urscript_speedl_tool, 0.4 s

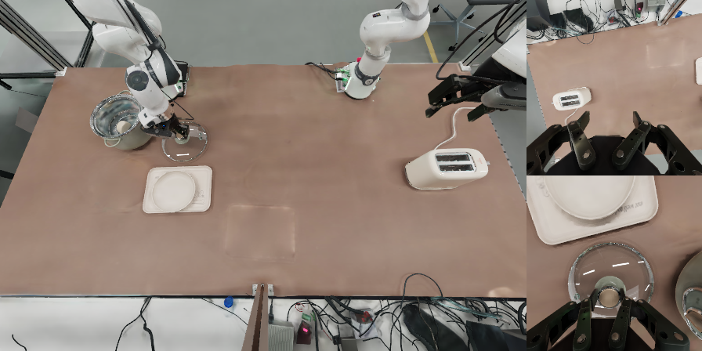R -417 865 514, 0 100 1, -99 -1 16, 46. L 419 419 293, 1 100 -3, -99 1 13, 84. Camera 935, -2 94 34, 100 2 0

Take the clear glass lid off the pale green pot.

speedl(in_tool([0.000, 0.000, 0.000, 0.00, 0.00, 0.00]), a=5) # right
rq_move(237) # right
speedl(in_tool([0.000, 0.000, 0.000, 0.00, 0.00, 0.00]), a=5) # left
rq_move(1) # left
